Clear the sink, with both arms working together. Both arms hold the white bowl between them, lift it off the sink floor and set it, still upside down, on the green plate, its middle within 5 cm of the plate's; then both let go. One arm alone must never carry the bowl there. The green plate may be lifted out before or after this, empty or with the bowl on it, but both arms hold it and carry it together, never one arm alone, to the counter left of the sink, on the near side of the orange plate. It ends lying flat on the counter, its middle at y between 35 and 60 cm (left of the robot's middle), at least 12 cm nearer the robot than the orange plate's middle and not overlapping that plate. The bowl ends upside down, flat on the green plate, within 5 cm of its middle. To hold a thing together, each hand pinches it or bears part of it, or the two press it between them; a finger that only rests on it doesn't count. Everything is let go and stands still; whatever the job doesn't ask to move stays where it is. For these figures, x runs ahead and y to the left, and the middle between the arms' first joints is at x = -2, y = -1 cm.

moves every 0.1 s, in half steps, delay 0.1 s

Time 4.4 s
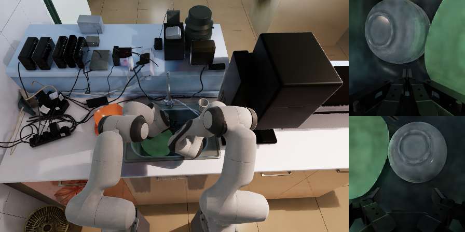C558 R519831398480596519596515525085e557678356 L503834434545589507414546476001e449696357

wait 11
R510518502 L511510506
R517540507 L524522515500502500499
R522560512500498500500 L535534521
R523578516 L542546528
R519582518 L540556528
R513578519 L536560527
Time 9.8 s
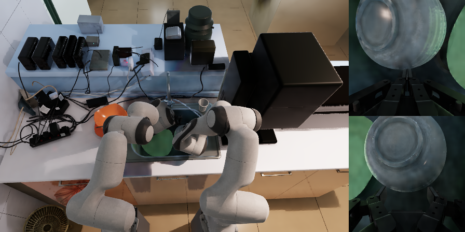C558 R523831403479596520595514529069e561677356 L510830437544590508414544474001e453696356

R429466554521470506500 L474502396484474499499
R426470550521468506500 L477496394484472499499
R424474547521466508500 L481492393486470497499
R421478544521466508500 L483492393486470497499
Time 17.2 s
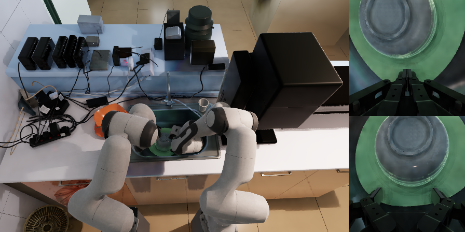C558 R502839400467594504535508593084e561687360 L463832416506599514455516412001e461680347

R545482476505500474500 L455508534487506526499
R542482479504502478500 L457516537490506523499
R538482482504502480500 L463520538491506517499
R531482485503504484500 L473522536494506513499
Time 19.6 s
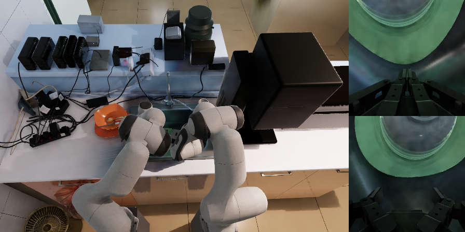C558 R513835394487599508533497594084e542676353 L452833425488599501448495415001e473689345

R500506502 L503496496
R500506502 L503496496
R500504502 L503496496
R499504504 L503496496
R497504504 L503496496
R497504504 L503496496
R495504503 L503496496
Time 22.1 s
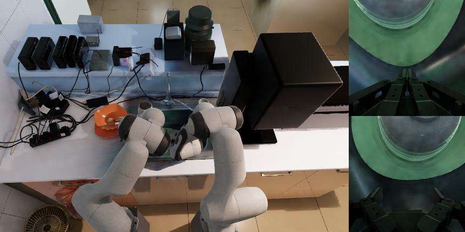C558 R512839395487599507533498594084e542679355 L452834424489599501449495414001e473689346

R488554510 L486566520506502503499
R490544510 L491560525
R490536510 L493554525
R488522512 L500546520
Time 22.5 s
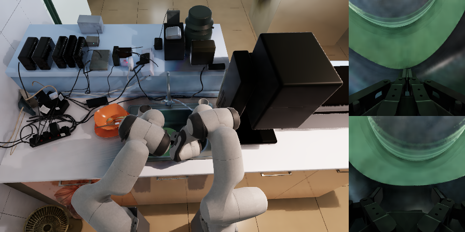C558 R511846395486599506534499594084e542686358 L450839424488599502449495414001e472693347

R485512514 L505542517
R483506513 L508540512
R483504515 L512538510
R479504514504500501500 L515538507500502500499
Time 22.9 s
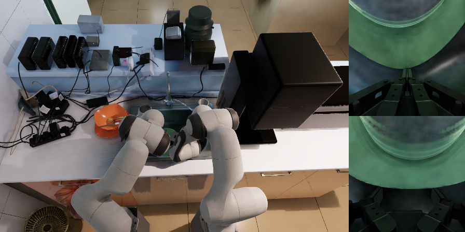C558 R511848396486599506534499594084e541688359 L450840424488599502449496414001e472694348

R475506516 L520540504
R475506516 L522540500
R477506512504502501500 L525540498498500500499
R480506511 L525538498
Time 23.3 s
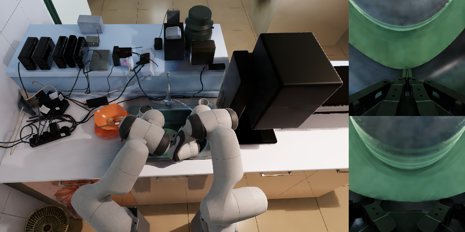C558 R508848398485599507533498594084e541689359 L452841424489599502448496415001e472694348

R477504512504502503500 L527538497496500497499
R473502515506502503493 L532538494
R469500517506502503493 L536538492
R459498523507502505489 L545536488495500495499
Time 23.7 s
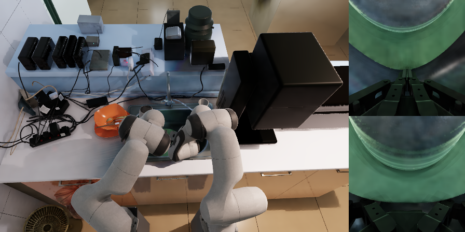C558 R508848397485599507533498594080e541689359 L453841424489599502448496415001e472694348

R452488528509500506495e482506497 L552536483493500495499
R445484533511500506492 L557532480493500495499
R439480534511500508500 L561528477491500492499
R442468528509500506500 L552516481493498495499
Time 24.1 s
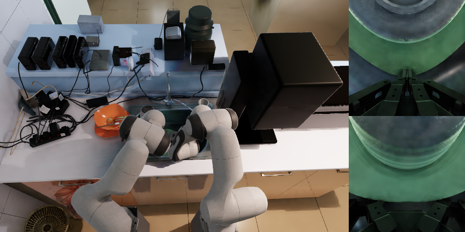C558 R507847398484598509534497594070e541688359 L455841423490600502447496415001e473694347

R447456525507500505500 L545506486495498495499
R458446519506500503500 L536490494
R477438516 L527474499
R492432509 L520460500
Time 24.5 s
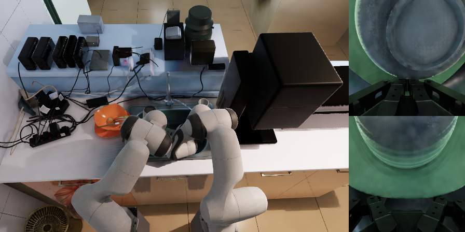C558 R502843401481598511533496594069e540687358 L461841422492600500447496415001e474693346

R504426501 L514446499
R512416492 L513436494
R517408485 L514428490
R515424482 L510446490
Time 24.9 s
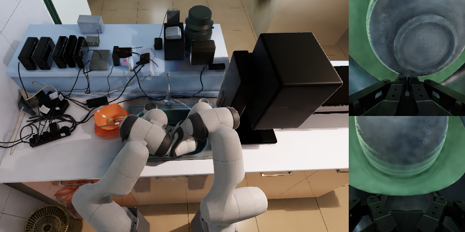C558 R501837404481597513532494594069e541682356 L463834423494600500447497415001e474689345

R512444480 L506466487e503470484
R508462479 L502486488e501484492
R504476480 L498498489
R501482482 L499502492
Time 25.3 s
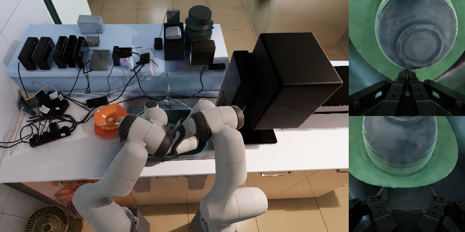C558 R503830404481597513533494594069e543676354 L464828423493600500447497415001e474684342

R501482484 L501504494
R502482488 L501502496
R501484492
R501488496
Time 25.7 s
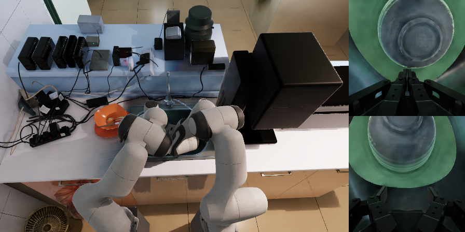C558 R502829403481597512533494594069e543675353 L464829422493600499448496415001e474683342

R503496494
R505504495
R503510496
R502510500 L497500504
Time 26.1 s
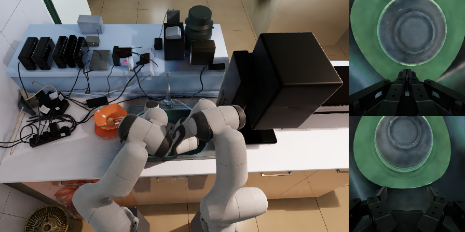C558 R503827402481598512534495594069e543673352 L465829421493600499448495415001e475683342

R502508502 L497500504
R501508504 L497500504
R499508504 L497500504
R499508504
R499508504
R499506504
R497504506
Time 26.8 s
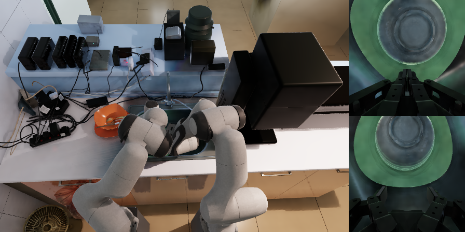C558 R503828401482598511534495594069e543673352 L464829422493600499448495415001e475683342

R497502508
R497502508
R497502508
R497502508
R497502506
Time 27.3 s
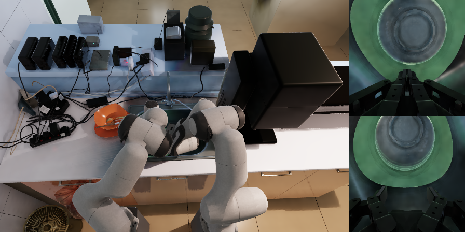C558 R503828402482598512534495594069e543673352 L464829422493600499448495415001e475683342

hold
hold
hold
hold
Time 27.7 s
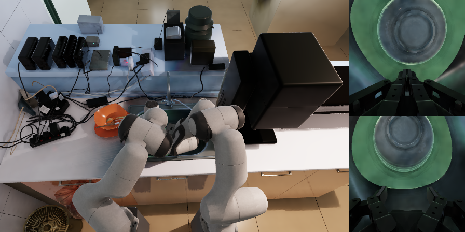C558 R503828402482598512534495594069e543674352 L464828422493600499448495415001e475683342

hold
R504506489500502500515 L480504507505500507499
R506514479498506500515 L461504513510500514499
R510522465494510499515 L440508517514500521499
R513528453492512501500 L427512519516500525499
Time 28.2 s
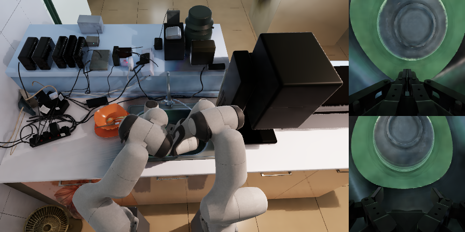C558 R503829402482598512535495594082e542675353 L462828423490599501448496415001e475684342

R513530450492514501500 L422520516517500528499
R514532448492514501500 L422524514517498528499
R507538461494510499500 L439538511513500521499
R501542474496506499500 L456548506508500514499
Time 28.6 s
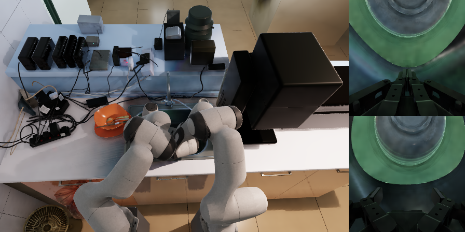C558 R504835396483598509540499591084e541678354 L451829427478597509449496414001e479688341

R497542485 L471552505505500507499
R493542495 L480552509
R491538502 L488548512
R493534507 L491544515
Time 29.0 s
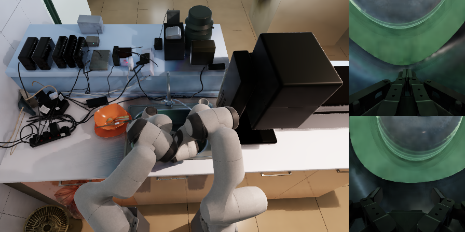C558 R504841393483598508541500591084e540682356 L447835426473596510449495414001e481694342

R492528509 L494540513
R495524507 L494538513
R490514508 L499530508
R488508510 L505524505
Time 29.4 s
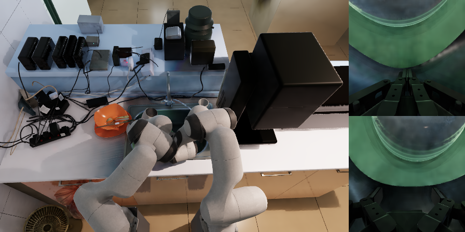C558 R504845394483598508542500591084e539686357 L446839427472595511449494414001e480698344

R484500511 L512518502
R484496511 L514516501501498494499
R490496508502502502500 L519514497e491500506
R497494508 L525514494501498494499
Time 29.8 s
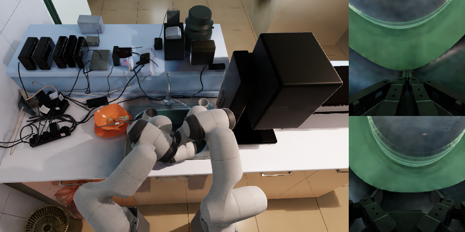C558 R502846395483598508542499591084e538687358 L446840427472596511449495414001e480698344

R507494507500498500500 L534512492498496491499
R517492507 L541512489496496487499
R525492507500494498500 L549512487493494480499
R531492506501492496500 L552510483491492474499
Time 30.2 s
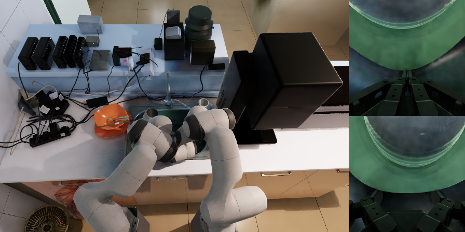C558 R504846395484598509542499591084e538687358 L448840427473596511449495414001e480698344

R536492504501490496500 L557508480487490469499
R538490501499490494500 L559508478486490465499
R539488499499490494500 L559506476484492465499
R539488497499488494500 L561506477484494465499
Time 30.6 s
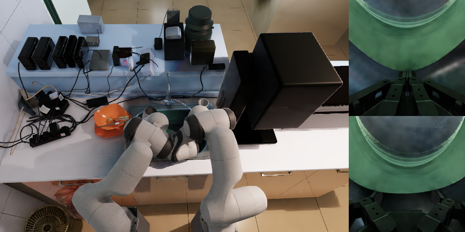C558 R509847397487599509541497591084e539688358 L452841426481598507453497412001e475696346

R534486494497488493500 L559502476486496467499
R530484491497490493500 L559500480490496468499
R525484488497490495500 L550500483493496474499
R519482487497492495500 L541498485494498479499
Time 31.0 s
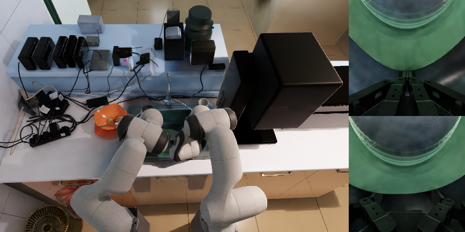C558 R515847398489599509538495592084e539688358 L456842424491600501455497411001e470694349

R519484483496492497500 L530496489495500483499
R520484481496492497500 L524496492495500485499
R524484478494494497500 L517496495496500487499
R524484478494494497500 L515496495498500487499
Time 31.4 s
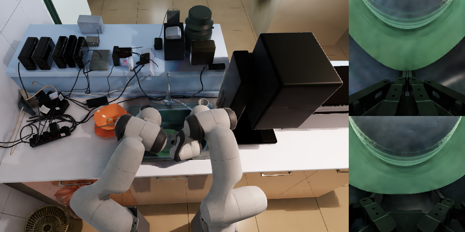C558 R515847398490599510537495593084e539687358 L456842424494600500456497410001e468693350

R525486476494494497500 L517502497497504483499
R523486474494494497500 L516506499493506480499
R523486472494494497500 L516508501494506479499
R523486472494494497500 L516506501495504481499
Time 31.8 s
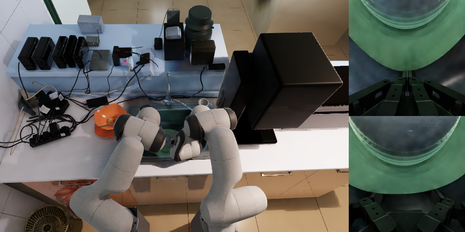C558 R516847398490599510537495593084e539687358 L456843424496600498455497411001e467693350

R523486472494494497500 L516502503499502486499
R521486473494494497500 L516500503500500488499
R521486473494494497500 L516500503500500490499
R516486477496496497500 L516500501500500490499
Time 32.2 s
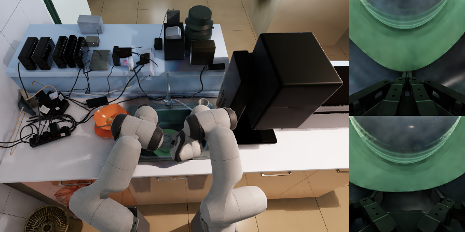C558 R517847397491599509537495593084e539687358 L457843424499600497454497411001e464694352

R509486485 L514500501499500492499
R499488496 L510500500499502494499
R491490504 L506498499
R491496506
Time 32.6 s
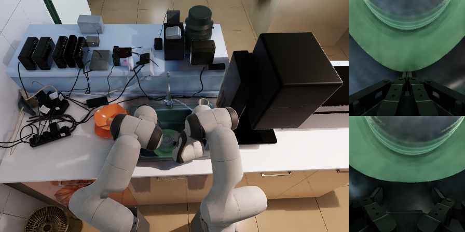C558 R520846394492599507535496593084e540685357 L458843424503600497454499411001e463694352

R493500505
R493504503
R494506501
R496506501
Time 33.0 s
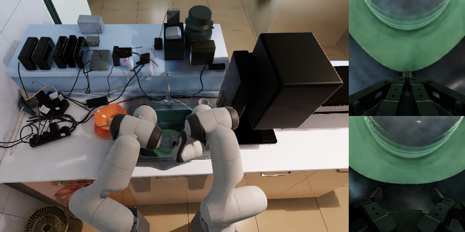C558 R519845395492599508535496594084e540684357 L458843424504600497453499412001e463694352

R498506502
R499506504
R499506504
R500506502
R500506502
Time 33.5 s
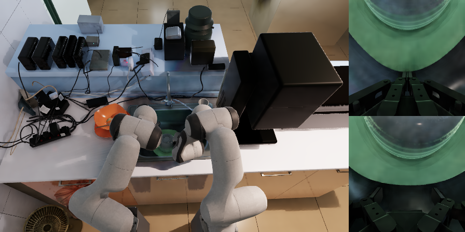C558 R519845394492599508535496594084e540684357 L459843424504600497453499412001e463694352

R498506502
R498506502
R497506504
R499504504
R499502506
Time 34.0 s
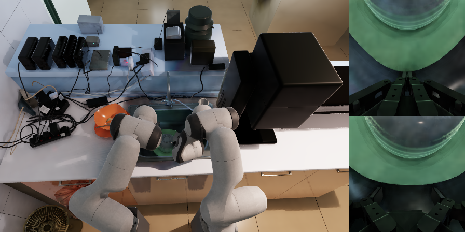C558 R519845394492599507535496594084e540684357 L459843424504600497453499412001e463694352

R499502506
R499500504
hold
hold
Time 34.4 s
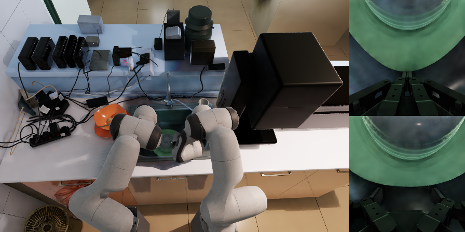C558 R518846395491599508535496594084e540685357 L459843424504600497453499412001e463694352

hold
hold
hold
hold
hold
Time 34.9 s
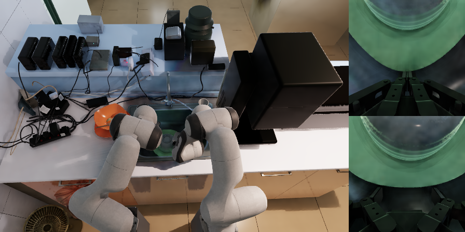C558 R518846395491599508535496593084e540685357 L459843424504600497453499412001e463693352

hold
R494504499498504502500 L498504502
R486508497497508504500 L500508502500502500499
R482506501497508504500 L502508500
R481506505499506504500 L506508499
R482504507 L511510496
R482504509 L515510495498502498499
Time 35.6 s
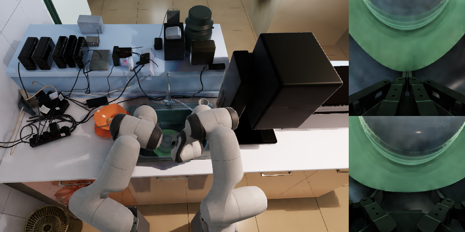C558 R516846395490599507538497593084e540685358 L459843424504600497453499412001e463693352

R482502511502500502500 L520510491
R477502514 L524510490
R473502515503500505500 L529510487497502495499
R468500519503500505500 L535510486
R462498521505500505493 L540510483495502495499
R455498526505498505493 L547510478495502493499
R446496531507498507488 L558510474493502493499
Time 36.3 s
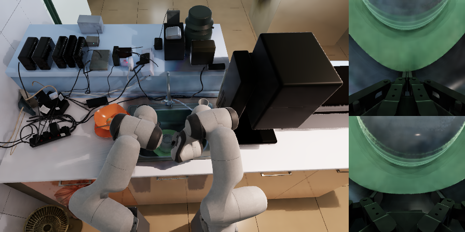C558 R516846395490599507538497592080e540686358 L459843424504600497452499412001e463693352

R434492537510498510495 L567510469492502490499
R427490544510498510492 L574510465492502490499
R418486548512498510500 L582510460490502488499
R420472550512498510500 L582502462490502488499
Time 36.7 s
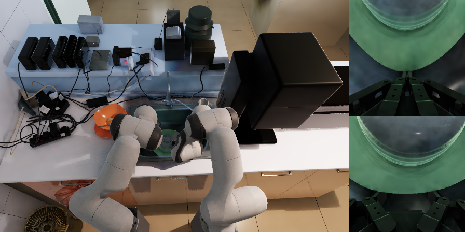C558 R517847395490599507539497592070e540686358 L459843424504600497452499412001e463693352

R420458550514496511500 L584494462490502488499
R421446553514496511500 L586482465490502488499
R421436553514496511500 L586472465490502488499
R423428553514496511500 L588466465490502488499
